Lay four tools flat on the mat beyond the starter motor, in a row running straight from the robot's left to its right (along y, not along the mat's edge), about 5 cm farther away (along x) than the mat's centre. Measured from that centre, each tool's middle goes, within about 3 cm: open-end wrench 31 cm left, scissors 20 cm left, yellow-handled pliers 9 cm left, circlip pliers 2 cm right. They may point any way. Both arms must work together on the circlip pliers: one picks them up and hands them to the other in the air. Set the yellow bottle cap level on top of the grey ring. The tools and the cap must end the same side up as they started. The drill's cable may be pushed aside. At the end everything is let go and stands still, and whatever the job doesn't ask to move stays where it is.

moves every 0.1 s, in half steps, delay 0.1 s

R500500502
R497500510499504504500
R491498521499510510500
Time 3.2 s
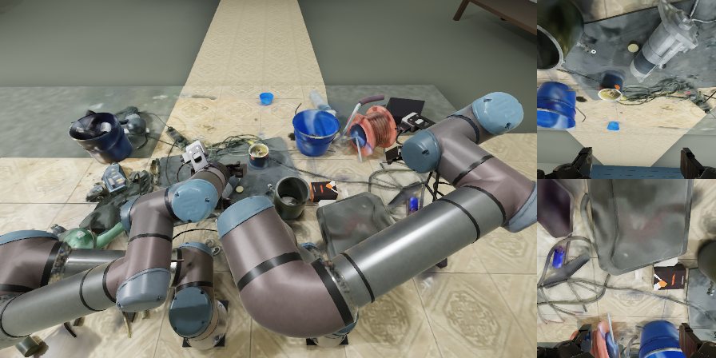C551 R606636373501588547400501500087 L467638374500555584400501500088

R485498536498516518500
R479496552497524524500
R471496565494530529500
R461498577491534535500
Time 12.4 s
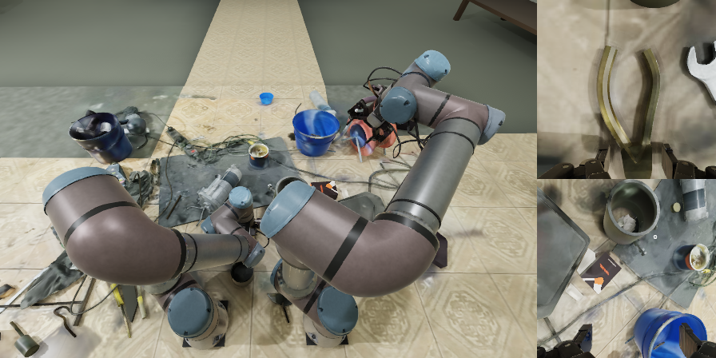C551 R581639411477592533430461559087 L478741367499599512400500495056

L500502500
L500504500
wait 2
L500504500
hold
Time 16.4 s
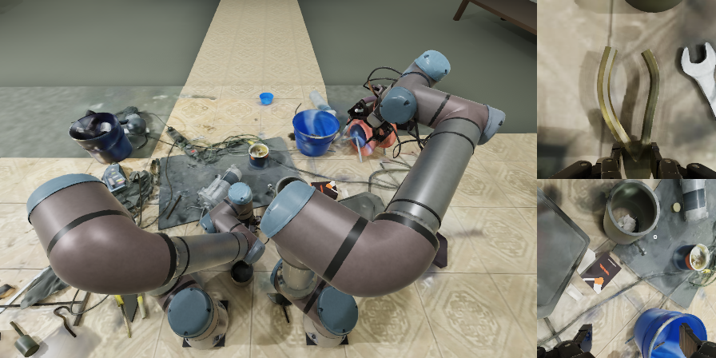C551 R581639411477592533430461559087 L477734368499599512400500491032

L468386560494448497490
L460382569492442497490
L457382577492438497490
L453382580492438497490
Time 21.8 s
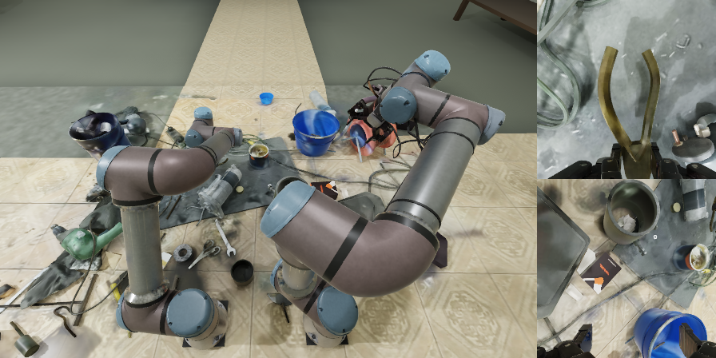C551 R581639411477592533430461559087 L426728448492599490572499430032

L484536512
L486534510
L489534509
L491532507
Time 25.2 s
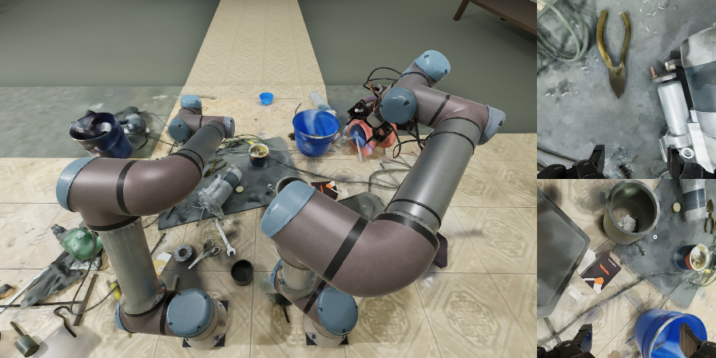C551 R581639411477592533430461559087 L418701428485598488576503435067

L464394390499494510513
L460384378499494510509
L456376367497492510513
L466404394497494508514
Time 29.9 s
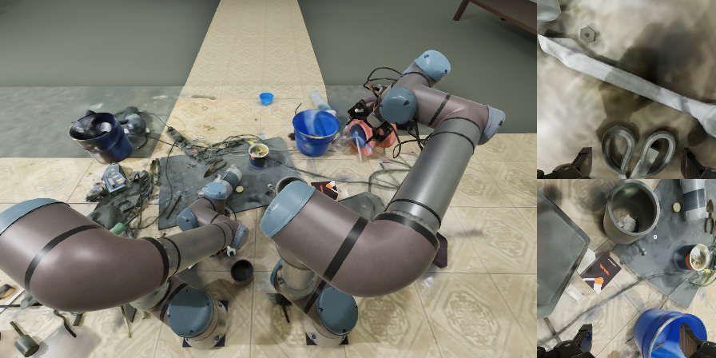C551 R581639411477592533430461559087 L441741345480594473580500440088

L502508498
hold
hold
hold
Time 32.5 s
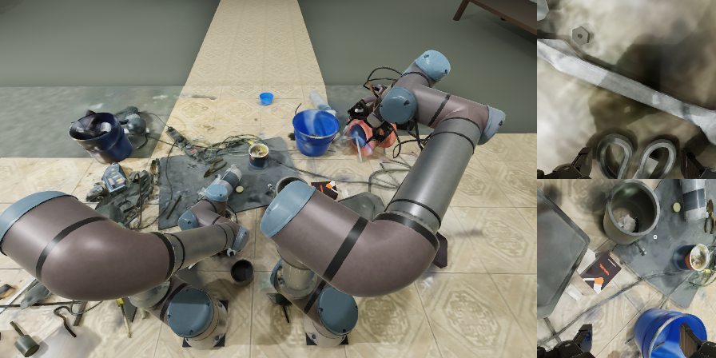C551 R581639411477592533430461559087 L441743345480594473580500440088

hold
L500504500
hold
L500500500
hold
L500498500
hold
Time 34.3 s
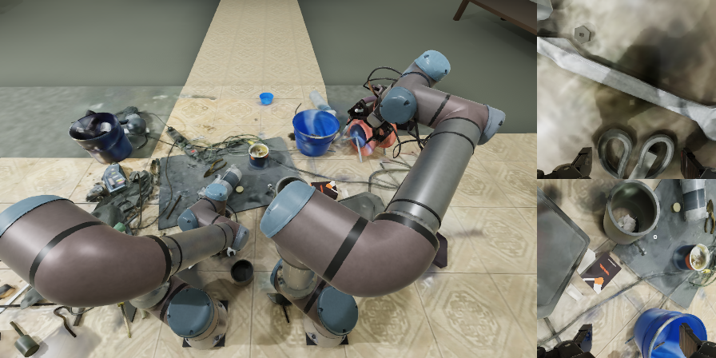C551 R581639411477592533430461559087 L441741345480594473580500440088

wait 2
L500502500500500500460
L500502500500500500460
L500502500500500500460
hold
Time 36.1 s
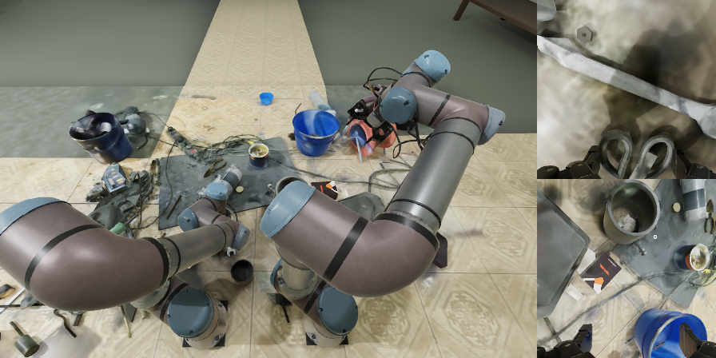C551 R581639411477592533430461559087 L441739345479594473580501440073

L466394526493514489490
L450370538490522486490
L432358553488526482490
L419352564487530480490
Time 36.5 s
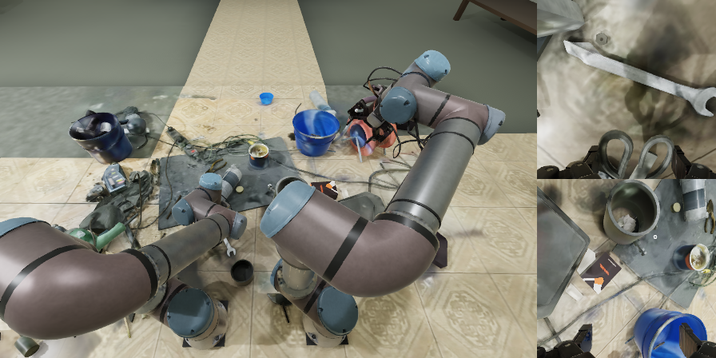C551 R581639411477592533430461559087 L438728348481594472576496435073

L432386551490524485490
L424390556490524485490
L417390561490526485490
L405386572490528483490
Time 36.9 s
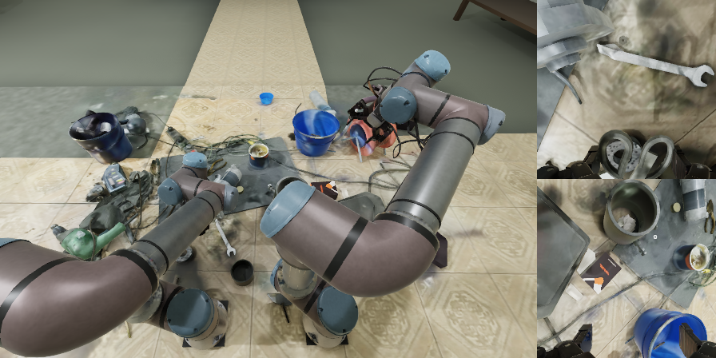C551 R581639411477592533430461559087 L429713355484594469568488428073

L396380581489530480490
L417408563492524485490
L441436545493516489490
L465464523497510494490
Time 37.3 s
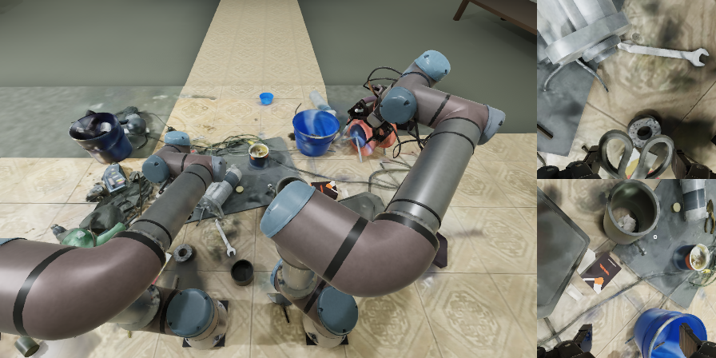C551 R581639411477592533430461559087 L418699364487594467558480421073

L482484512499504496490
L491494505
L496498501
hold
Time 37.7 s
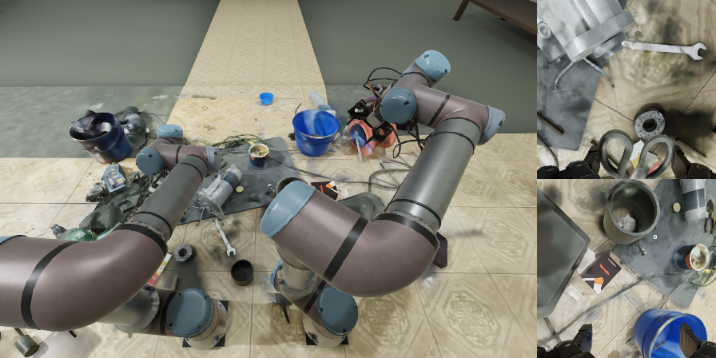C551 R581639411477592533430461559087 L415696366488594467555478420073

hold
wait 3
L499504504500502500490
L500506514502506498490
L498512532505514497490
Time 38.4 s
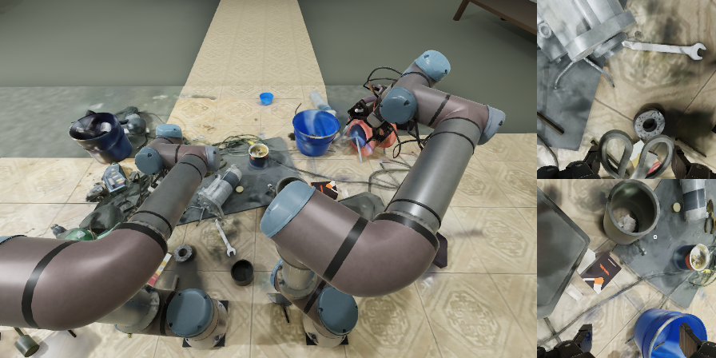C551 R581639411477592533430461559087 L415696366489594467555478420073

L495518554507524493490
L493526578511536491490
L490532602514546490490
L488538621516556488490
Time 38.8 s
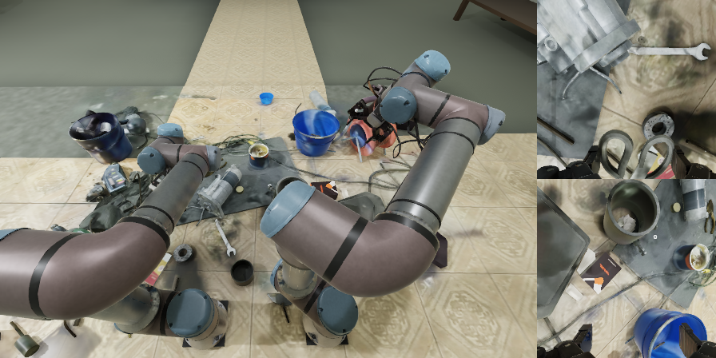C551 R581639411477592533430461559087 L415698371488595470547479414073

L485544639518564488490
L481550653520570489490
L480554663521576491490
L477558670523582493490
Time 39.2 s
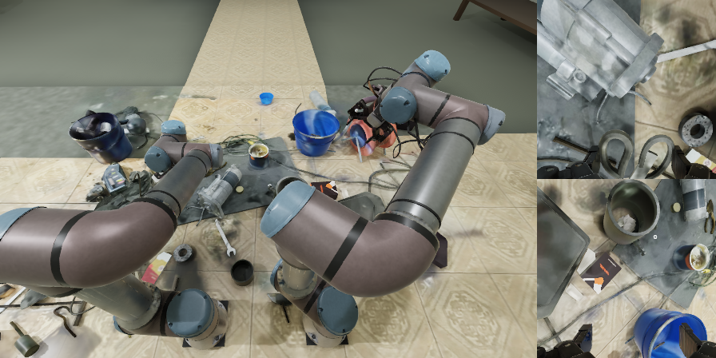C551 R581639411477592533430461559087 L413703387487597480523483404073

L474560674523586497490
L472562676524588499490
L472564674524588503490
L471564670521588507490
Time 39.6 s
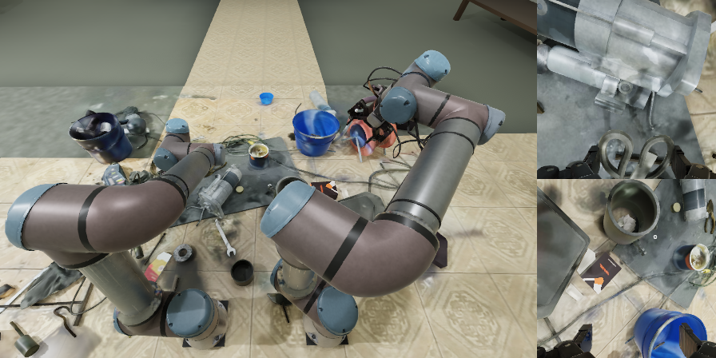C551 R581639411477592533430461559087 L410711408485599494488493401073

L470562661521586511490
L469560653520582513490
L469558641518578515490
L470554629516572516490
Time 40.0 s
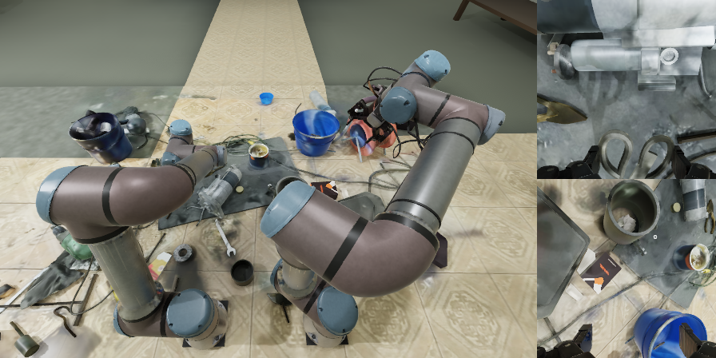C551 R581639411477592533430461559087 L406719430482598511450501413073

L472550615516566516490
L474544599514558516490
L477538584512548516490
L481530566508538513490
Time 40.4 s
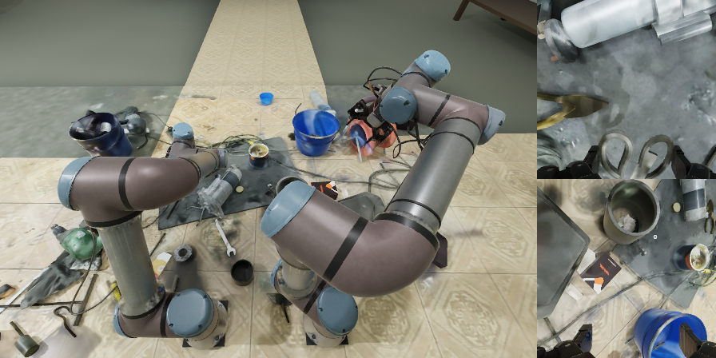C551 R581639411477592533430461559087 L404725442481596521431502428073

L486520546507528511490
L490512529503518506490
L494506517501510504490
L497502510
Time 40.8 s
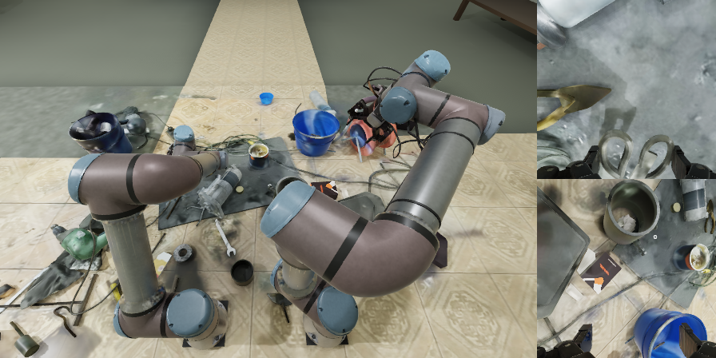C551 R581639411477592533430461559087 L402728448480594526422500438073

L497500506
L497500504
hold
hold
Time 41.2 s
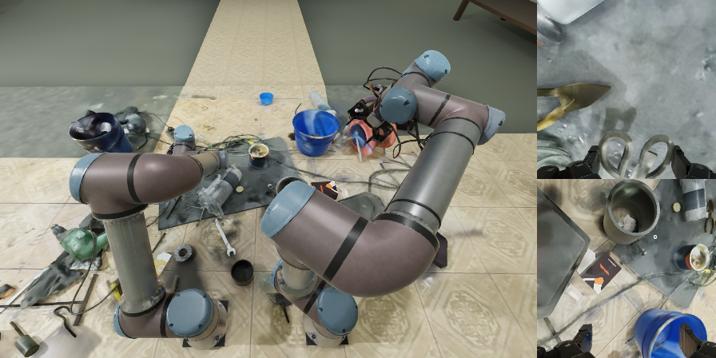C551 R581639411477592533430461559087 L402728449479594527421500439073

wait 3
L502512502
L503522505
L503524505
L505532507
L505538507
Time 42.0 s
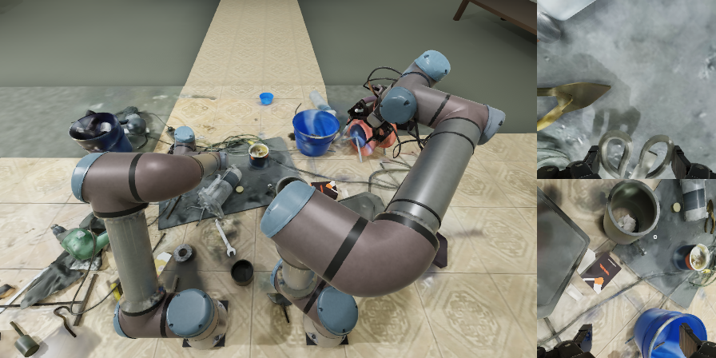C551 R581639411477592533430461559087 L401730449479594527421500439073

L505532505
L506532503
L504532503
L504530501
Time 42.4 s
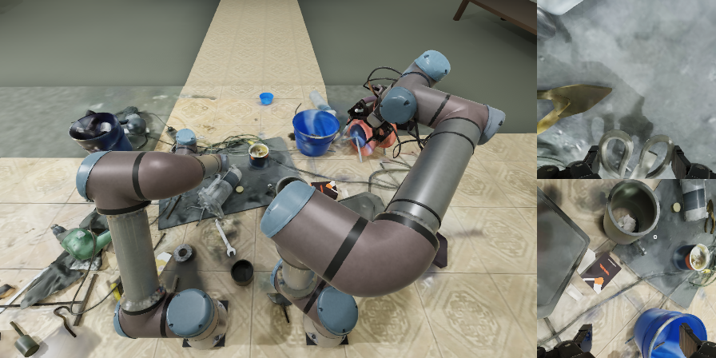C551 R581639411477592533430461559087 L402734450479594527421500439073

L504526499
L502522498
L502518498
L502512498500500500514
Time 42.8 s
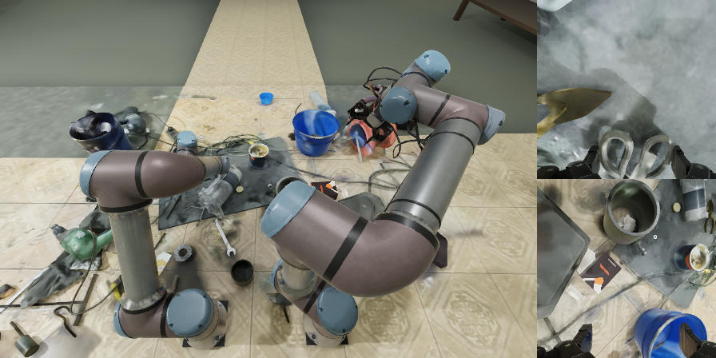C551 R581639411477592533430461559087 L402737450479594527421500439073

L502508498500500500514
L502506498500500500514
L502504498500500500514
L502504498500500500514
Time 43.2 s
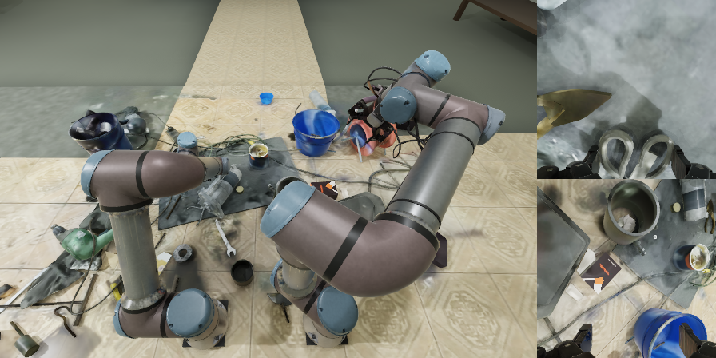C551 R581639411477592533430461559087 L402737451479594527421500439088

L503504496
L502502498
hold
hold
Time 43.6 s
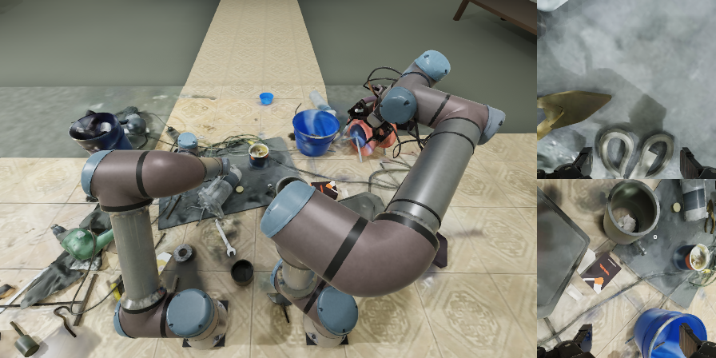C551 R581639411477592533430461559087 L402738450479594527421500439087

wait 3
L503488496
L505478491
L513452478
L519428466498502498500
L530398442497502495493
L539376421493502495493
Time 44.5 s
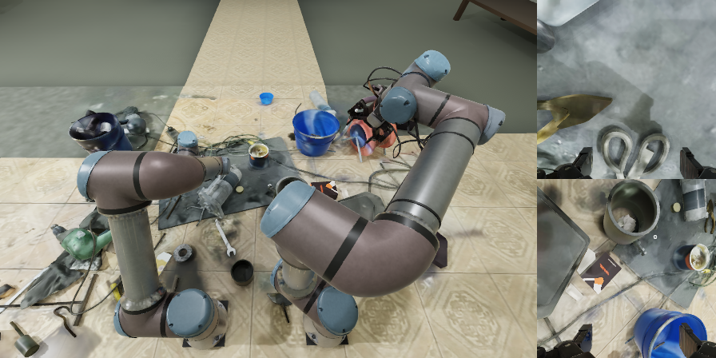C551 R581639411477592533430461559087 L403733448479594527421500439087

L548362402491504493488
L539390419493502493488
L541388409493502493491
L544388401493502493489
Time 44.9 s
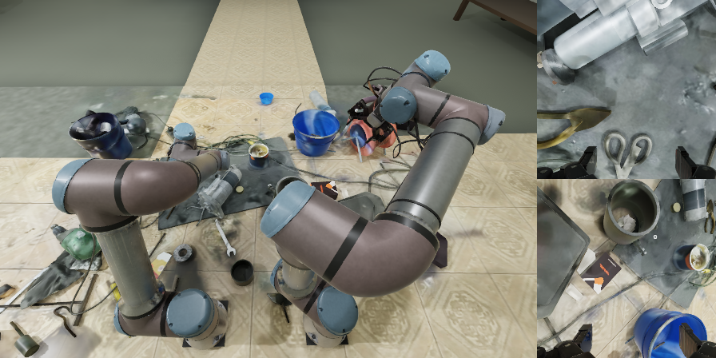C551 R581639411477592533430461559087 L408719438482595524420500440079

L550378388493504493493
L553370376491504491489
L542398403493504493490
L542396399493502493493
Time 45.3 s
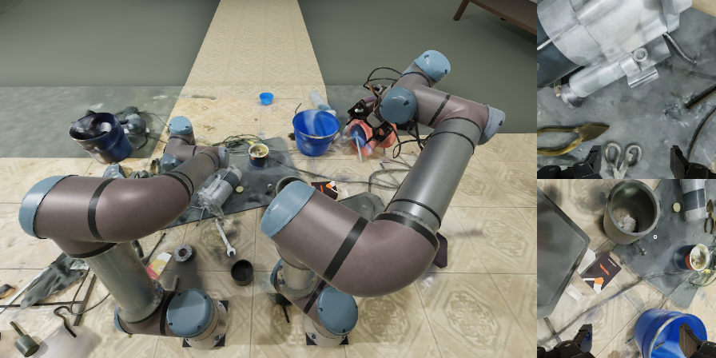C551 R581639411477592533430461559087 L415703424486597520419501441069

L545394393493502493490
L550384382493502493493
L554376370491504491490
L542404397493504493489
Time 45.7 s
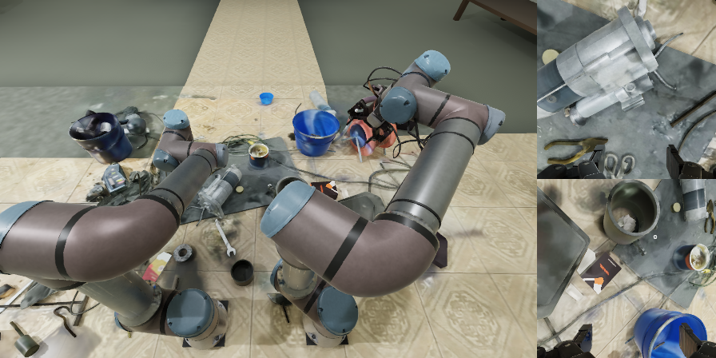C551 R581639411477592533430461559087 L419692413488598518419501442063

L543402393493504493493
L531430423495502495495
L521452446
L513472467
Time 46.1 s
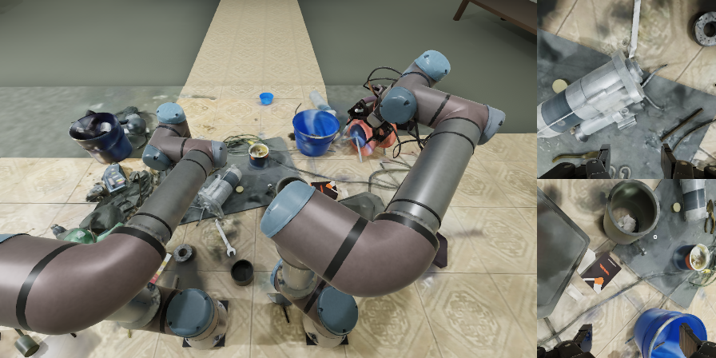C551 R581639411477592533430461559087 L424681401491598515418501443054

L506484485
L503490492
L503494496
L502494498
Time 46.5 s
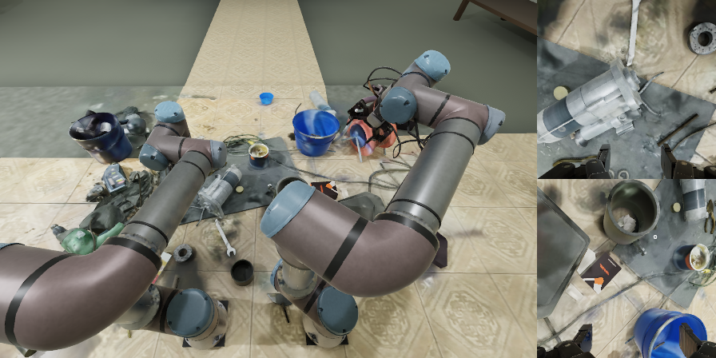C551 R581639411477592533430461559087 L425678398492599514418501443054

hold
hold
hold
hold
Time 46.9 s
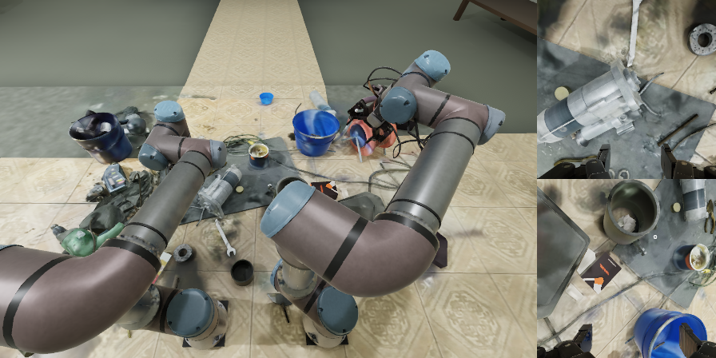C551 R581639411477592533430461559087 L426678397492599514418502443054

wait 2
L511518495498502498500
L542562475495504495500
L582622443487506490500
L623684398478510485500
L605658407480508487500
L619686369476510485500
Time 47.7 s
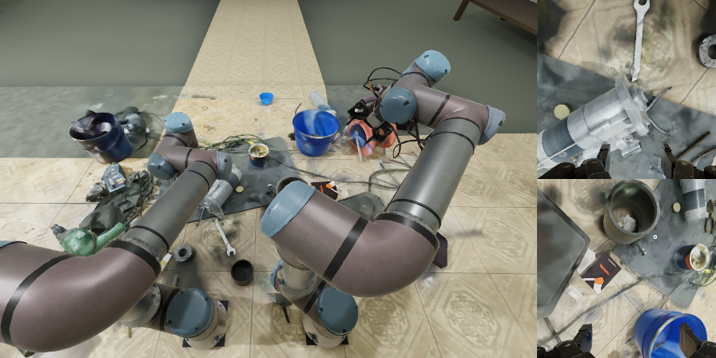C551 R581639411477592533430461559087 L434690392496599510417502445054

L617700336472510484500
L592660361478508487500
L584664340473508488500
L568648342475508491500
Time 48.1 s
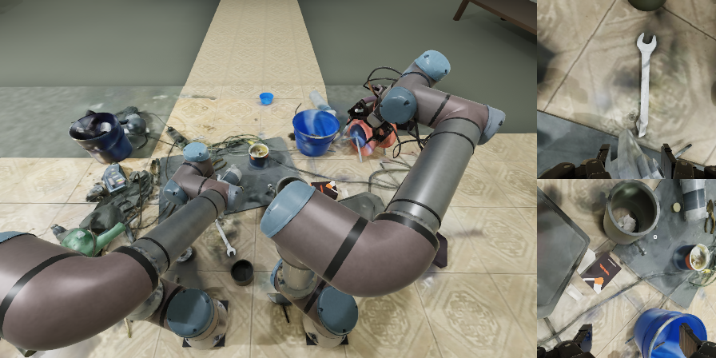C551 R581639411477592533430461559087 L448712376502600500415502448054

L551622360479506493500
L532586397484504496500
L517552434490502497500
L507528465
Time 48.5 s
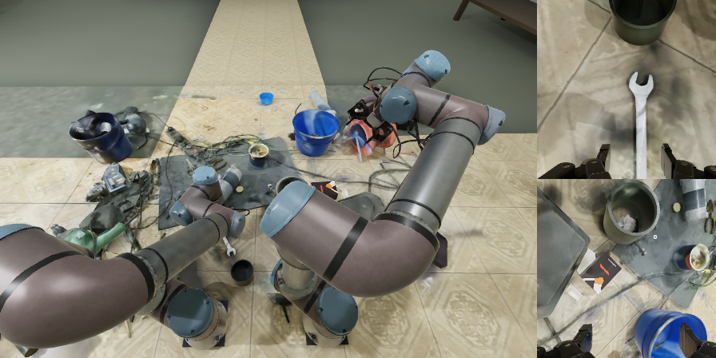C551 R581639411477592533430461559087 L455726360506599491413500450054

L502514482
L501508490
L501504494
L501502496
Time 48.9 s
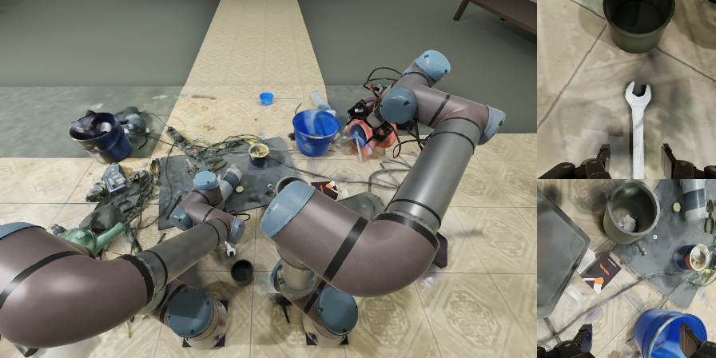C551 R581639411477592533430461559087 L456729357506599489413500450054

hold
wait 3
L497524504
L491566505
L488588502
